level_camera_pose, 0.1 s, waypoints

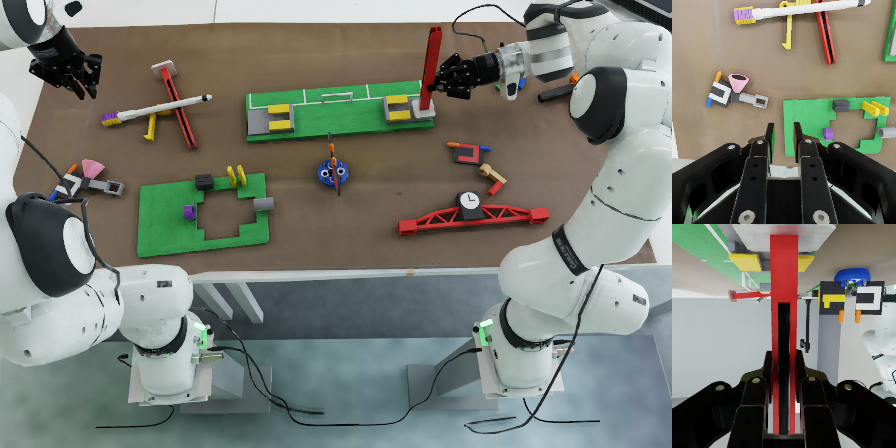R 237 960 835, -96 23 -14, 15 0 -99, 19. L -515 770 653, 0 100 0, 100 0 9, 21. Camera 1089, -1 91 42, 100 1 0
R559740459404523486515500401019 L371692413500600500600500509021

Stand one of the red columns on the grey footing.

R559738461402517491510500400000 L371692413500600501600500508022
